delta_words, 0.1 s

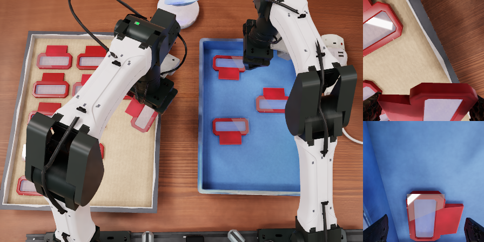R 171 832 443, -13 99 -1, -6 -2 -100, 66. L -87 757 287, -8 99 -9, 86 2 -51, 70. Camera 888, -1 95 30, 100 1 0

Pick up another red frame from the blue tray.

R right 0 tipaway 0 open 1 L left 19 down 3 near 3 tipaway 1 cw 16 tipleft 4 close 15
